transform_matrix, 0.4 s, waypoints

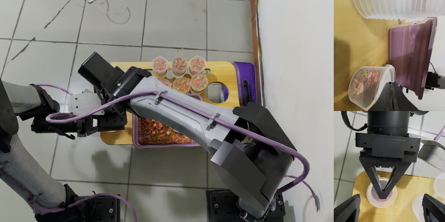R 253 157 111, 3 48 -88, 99 12 10, 66. L 247 158 39, 5 -95 -31, 2 -31 95, 0. Camera 60 1 727, 30 -3 -95, -4 -100 2
right matrix: -0.149 0.988 0.028 0.253 0.868 0.117 0.483 0.157 0.474 0.096 -0.875 0.111; gripper: 0.066
left matrix: 0.998 0.021 0.051 0.247 0.055 -0.309 -0.949 0.158 -0.004 0.951 -0.310 0.039; gripper: 0.000

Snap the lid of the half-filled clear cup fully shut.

right matrix: -0.149 0.988 0.030 0.253 0.869 0.116 0.481 0.158 0.472 0.097 -0.876 0.111; gripper: 0.067
left matrix: 0.987 0.018 0.157 0.235 0.155 -0.321 -0.934 0.175 0.034 0.947 -0.320 0.059
